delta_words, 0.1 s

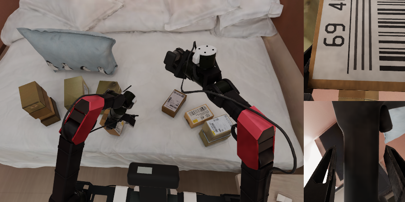R 82 488 499, -45 27 85, -40 79 -47, 44. L -222 789 368, -40 90 15, -26 5 -96, 80. Camera 919, -2 85 52, 100 2 0

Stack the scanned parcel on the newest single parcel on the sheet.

R right 0 tipaway 0 close 44 L right 24 up 12 away 12 tipaway 4 ccw 4 tipright 8 close 41
